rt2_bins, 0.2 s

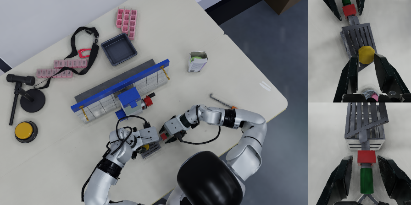R 221 -38 34, 7 78 -62, 100 -8 1, 38. L 230 48 84, -25 -31 -92, -92 37 13, 23. Camera 80 115 1139, 23 -17 -96, -59 -81 0

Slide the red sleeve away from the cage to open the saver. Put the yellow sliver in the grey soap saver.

0 128 127 129 127 127 129 130 129 125 128 126 132 136 215
